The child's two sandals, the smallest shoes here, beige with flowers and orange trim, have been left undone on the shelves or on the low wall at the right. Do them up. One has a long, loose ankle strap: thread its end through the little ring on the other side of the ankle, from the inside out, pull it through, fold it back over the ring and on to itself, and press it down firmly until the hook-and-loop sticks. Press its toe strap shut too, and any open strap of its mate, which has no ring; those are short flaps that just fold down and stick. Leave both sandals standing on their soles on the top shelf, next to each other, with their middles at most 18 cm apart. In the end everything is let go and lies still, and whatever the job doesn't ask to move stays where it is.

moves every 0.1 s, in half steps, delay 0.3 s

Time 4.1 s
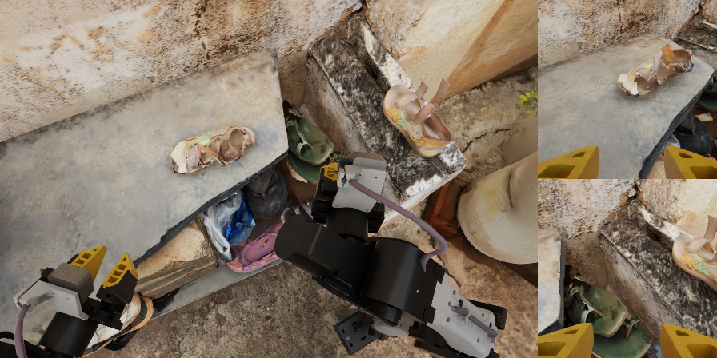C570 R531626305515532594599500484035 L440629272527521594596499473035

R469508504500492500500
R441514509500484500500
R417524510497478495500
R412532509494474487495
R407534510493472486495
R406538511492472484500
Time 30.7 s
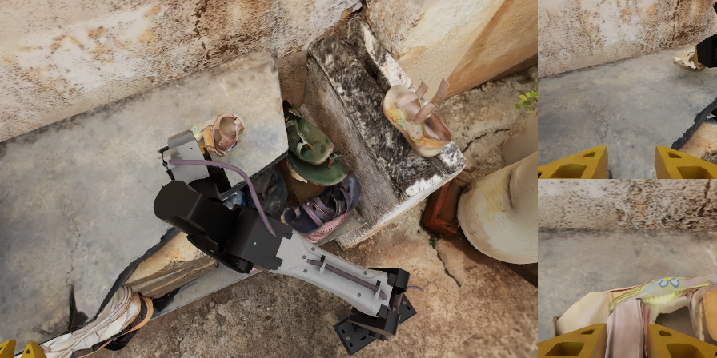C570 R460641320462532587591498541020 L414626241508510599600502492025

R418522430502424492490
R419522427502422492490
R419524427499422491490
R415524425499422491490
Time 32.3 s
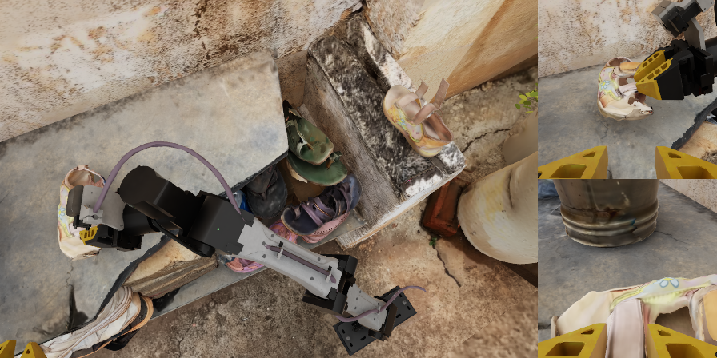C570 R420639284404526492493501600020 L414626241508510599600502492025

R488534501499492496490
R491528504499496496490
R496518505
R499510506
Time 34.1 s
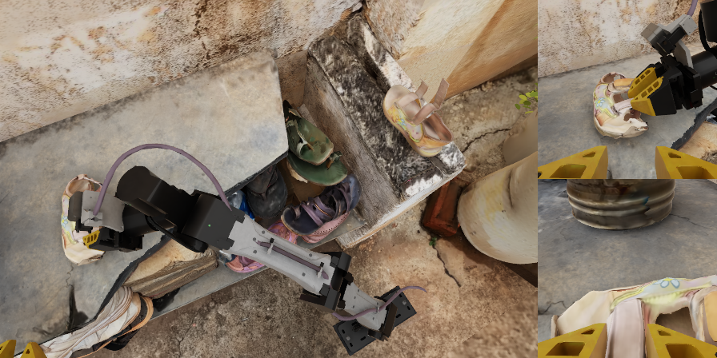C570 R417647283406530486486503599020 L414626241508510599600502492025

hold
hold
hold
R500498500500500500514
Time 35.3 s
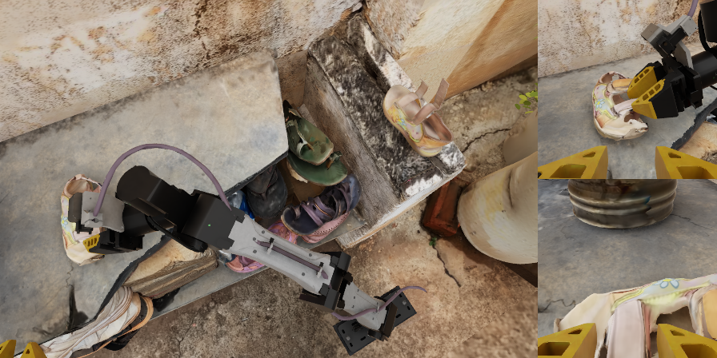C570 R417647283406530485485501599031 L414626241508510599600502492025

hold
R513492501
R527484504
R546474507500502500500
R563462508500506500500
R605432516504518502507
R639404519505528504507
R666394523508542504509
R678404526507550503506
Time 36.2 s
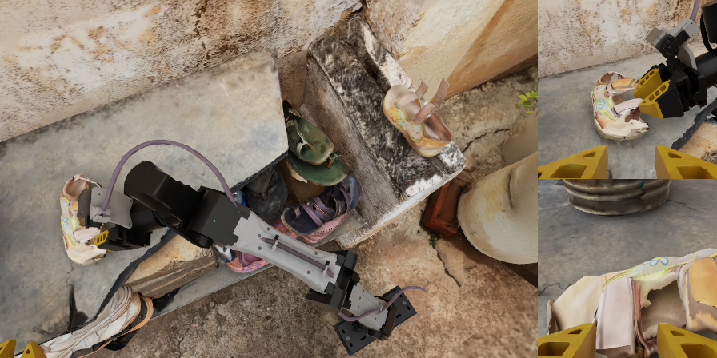C570 R422650285407534486487505599033 L414626241508510599600502492025

R678438531503556498509
R672470540498562494506
R669488545496566491508
R670492546496566491506
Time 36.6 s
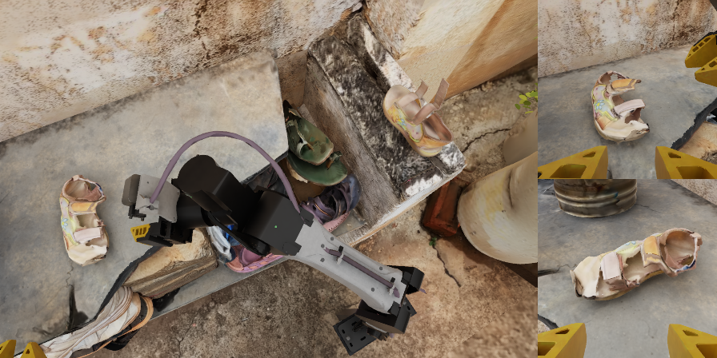C570 R446636288406533504504501600044 L414626241508510599600502492025

R674488546497568492509
R677486544497568495506
R678488541497564495507
R677494539496560498505
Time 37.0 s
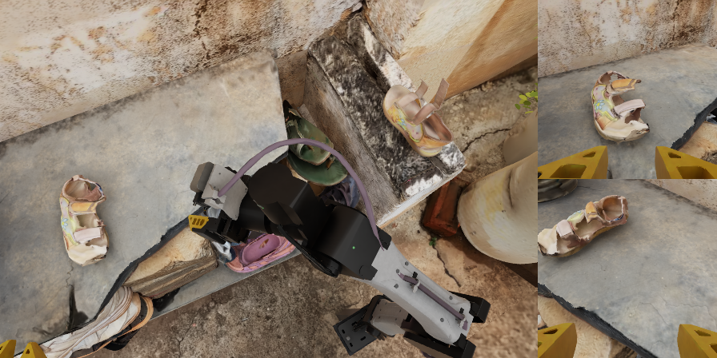C570 R472633294414539531534500594055 L414626241508510599600502492025

R673500534496554498507
R672504528493550497505
R668506523493548497507
R659504517496542498505
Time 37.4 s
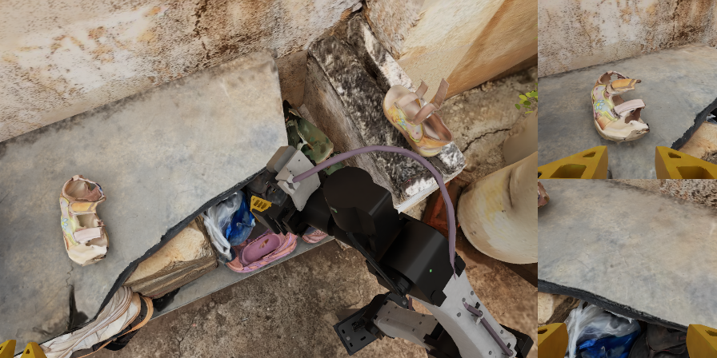C570 R501631301429543556562500578064 L414626241508510599600502492025

R653500512499536498507
R649496505499530498505
R640496503501524497507
R630496503503518498505
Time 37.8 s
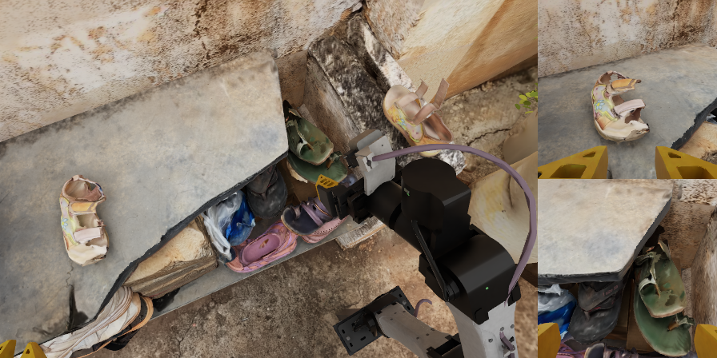C570 R532633309453549573585501553073 L414626241508510599600502492025

R620512513505502497506
R614524519506488498500
R611530524509476499506
R607530526513472498505
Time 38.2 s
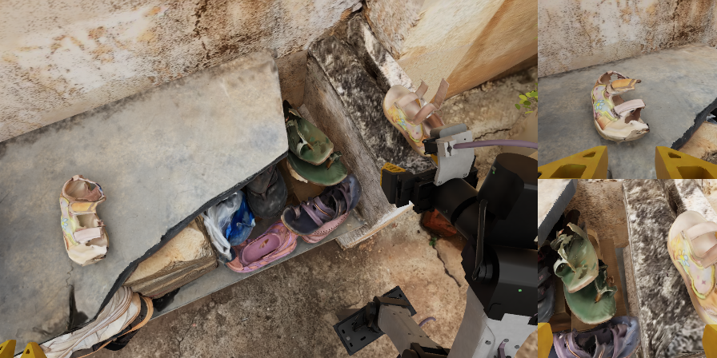C570 R562634312475553581596502528081 L414626241508510599600502492025

R556508518518472495500
R508490504519476492500
R474474494517480493500
R475476488513488494500
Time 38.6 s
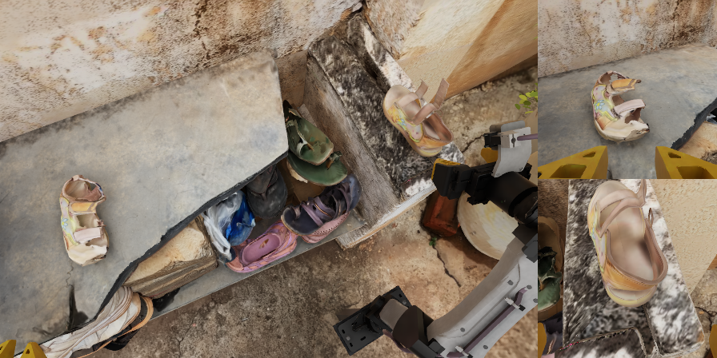C570 R588643317475556579596507526088 L414626241508510599600502492025

R480482489509492496500
R483486490508494497500
R485488489506496498500
R488492489
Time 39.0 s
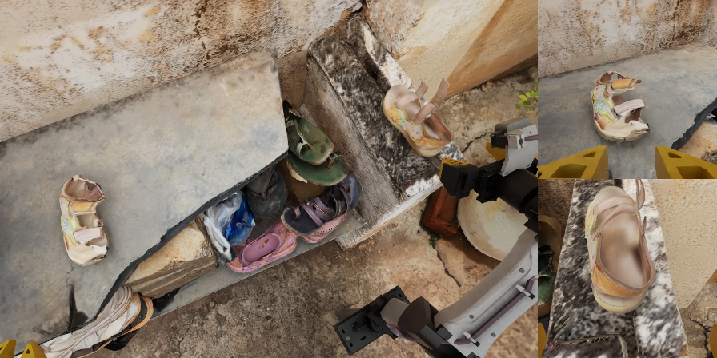C570 R589642319470552580594503534088 L414626241508510599600502492025

R494498495
R499504498
R502508503
R502508503
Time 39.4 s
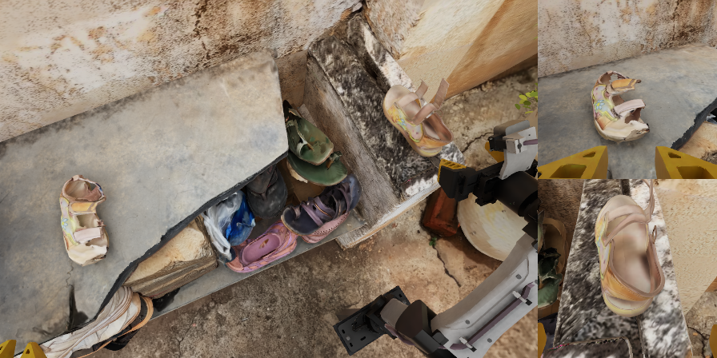C570 R587640317469550581593500536088 L414626241508510599600502492025

R502508503
R502508503
R502506503
R501504502
hold
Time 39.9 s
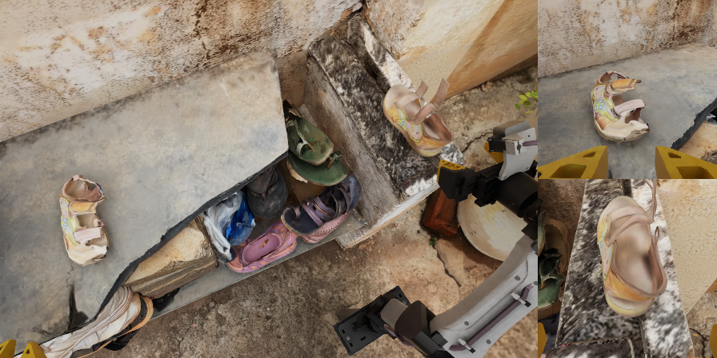C570 R586640317469550581593500536088 L414626241508510599600502492025

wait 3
R494516523501500504500
R487532545501498509500
R478544556500498514500
R472546555498500518500
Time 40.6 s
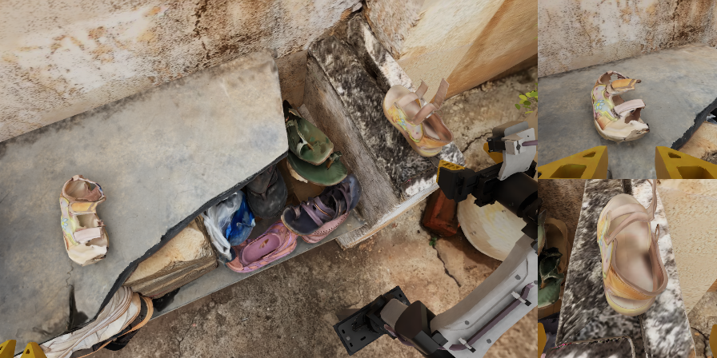C570 R586641318469549581593500536088 L414626241508510599600502492025

R471540549498502518500
R472534541497502517500
R481520522496504512500
R485514517497504507500
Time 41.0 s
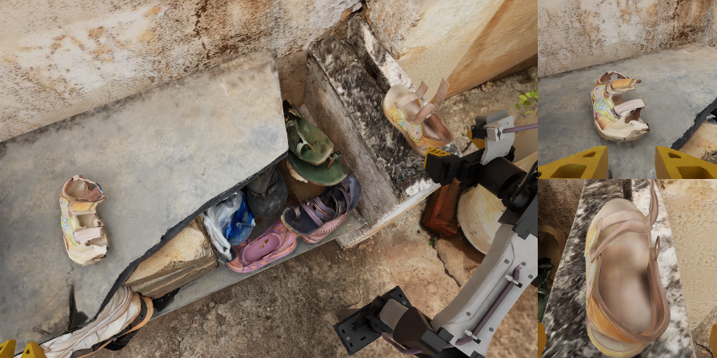C570 R584648329464546581592503540088 L414626241508510599600502492025

R486512519
R485514520500502500496
R487512516
R490508514
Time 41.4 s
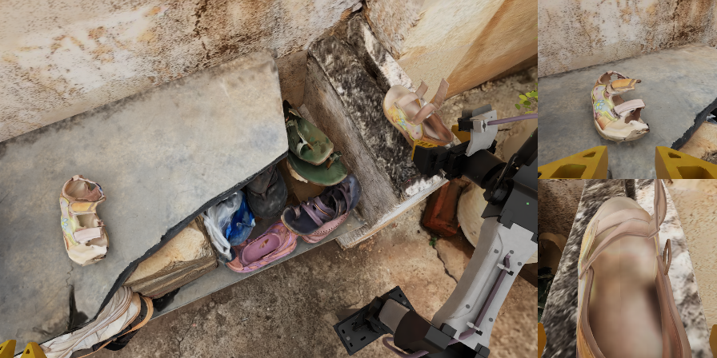C570 R581653334461544581591508540088 L414626241508510599600502492025

R494504509
R496504508
R494504509
R493506512
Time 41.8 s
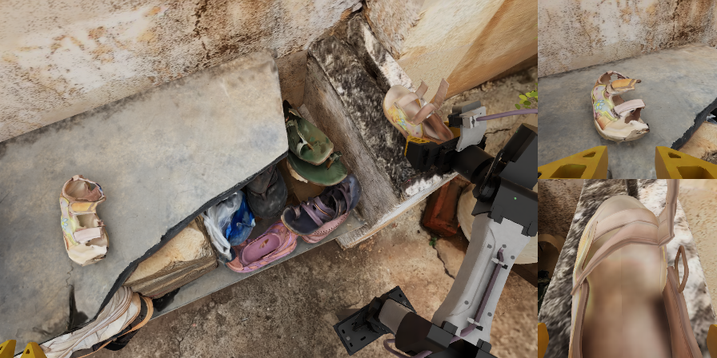C570 R579656337461544581591509540085 L414626241508510599600502492025

R493508512
R495506511
R497504507
R499502506
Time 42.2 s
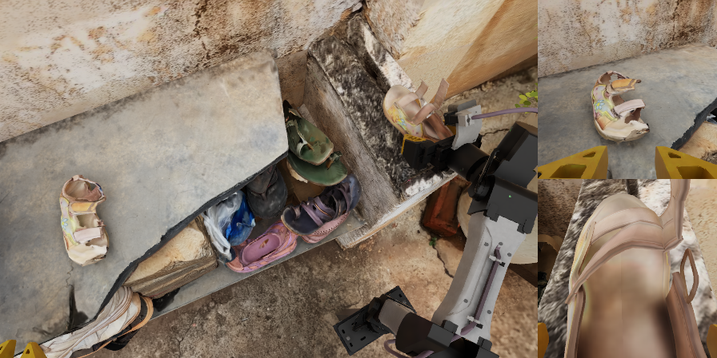C570 R578657339461544581591509540085 L414626241508510599600502492025

hold
hold
hold
R499500503500502500495
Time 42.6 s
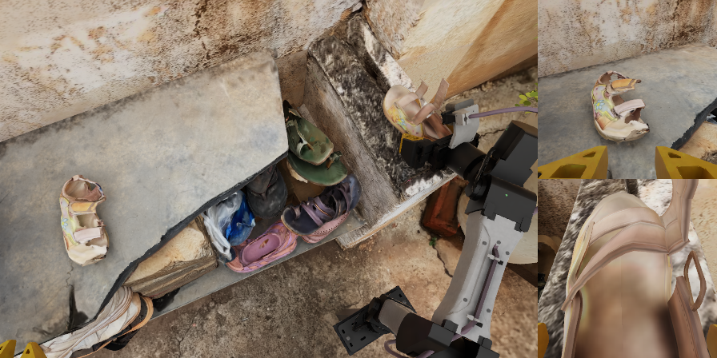C570 R578658340461544581592509539085 L414626241508510599600502492025

R499500503500502500495
R500500500500502500490
R500500500500500500490
R499500498500500500490
R499498498500500500490
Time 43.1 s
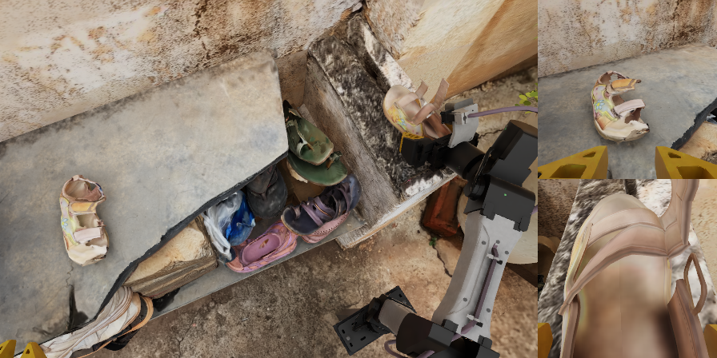C570 R578658340462544581592509539080 L414626241508510599600502492025

R499498498500500500490
R502498499502500499490
R502498499502500499490
R502498499500500500490
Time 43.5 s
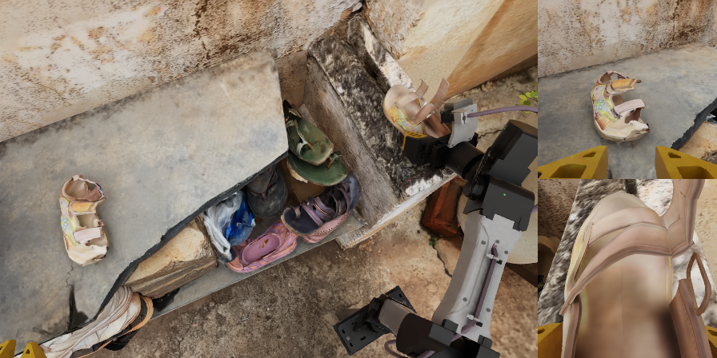C570 R577658340462544581592509539064 L414626241508510599600502492025

R502498499500500500495
R502498499502500499495
R499498498502500499495
R499498498500500500505
